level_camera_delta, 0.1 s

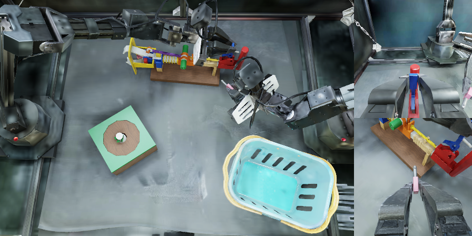R 140 734 336, -50 60 62, 74 -8 67, 6. L 145 697 448, 97 22 -10, -10 -3 -99, 10. Camera 862, -2 95 32, 100 2 0

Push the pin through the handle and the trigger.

R498497513500521503494 L501497497500500500490
